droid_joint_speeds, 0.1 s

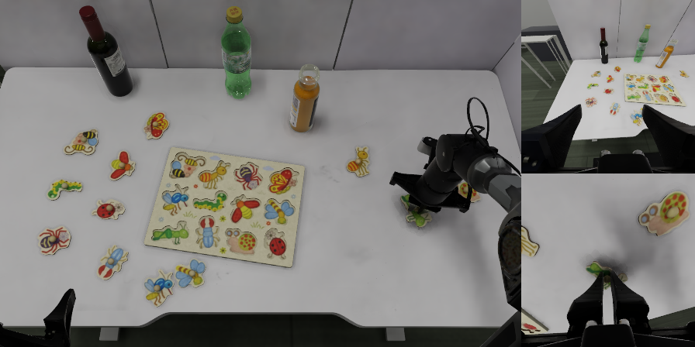R joints -2 111 -64 -3 50 24, 335 -322 34, -1 0 -100, -41 -91 1, 11. L joints -7 0 -28 4 63 -2, 109 307 238, 84 -2 -54, -3 -100 -2, 99. Camera 9 -3 847, 44 0 -90, 1 -100 1

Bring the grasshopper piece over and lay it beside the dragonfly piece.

[0.00, 0.01, 0.01, 0.00, -0.01, 0.00, 1.00, 0.00, 0.00, 0.00, 0.00, 0.00, 0.00, 0.00]
